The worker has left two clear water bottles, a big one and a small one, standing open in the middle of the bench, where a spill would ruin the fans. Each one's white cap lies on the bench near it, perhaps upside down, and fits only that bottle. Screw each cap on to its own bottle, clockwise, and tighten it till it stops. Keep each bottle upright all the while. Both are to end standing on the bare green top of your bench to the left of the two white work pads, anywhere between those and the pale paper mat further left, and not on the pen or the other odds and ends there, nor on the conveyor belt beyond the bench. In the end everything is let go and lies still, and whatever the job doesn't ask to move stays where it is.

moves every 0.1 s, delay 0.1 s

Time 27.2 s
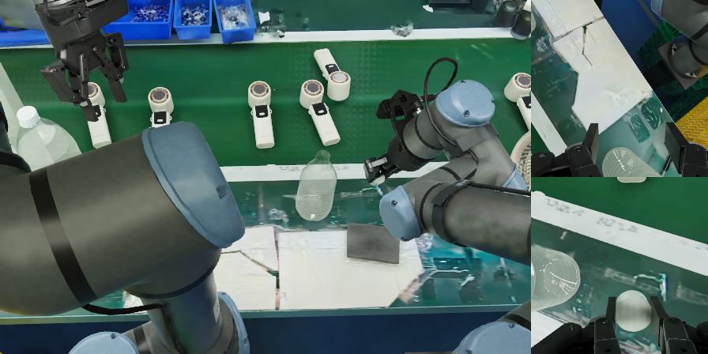C555 R554721406471592526590517540030 L441660392526587458452473416058

R476447495534488527490 L586515498460465498500
R474444494534487526490 L586513500459465499500
R471445493532487523490 L582510502460468500500
R471449492530488520490 L579509502461470501500
R470455489528489518490 L577508502460471502500
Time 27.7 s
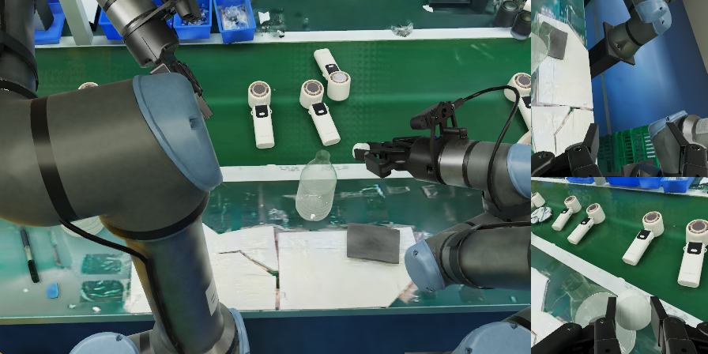C555 R542696403432549554570524567030 L479666393559551437493426433058

R470458486527490516490 L579508503458471502500
R470462481525491515490 L567507504463476502500
R471463478525492514490 L556506504470480501500
R476469476522494512490 L536504502480487501500
R487483485513497507490 L520502501489493500500
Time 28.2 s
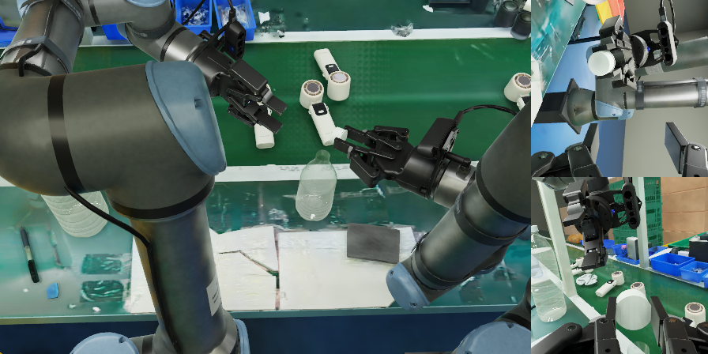C555 R529678395416506554554509583030 L509668395582517446510402484058

R495495494505499503490 L505501500496498500500
hold
hold
hold
hold
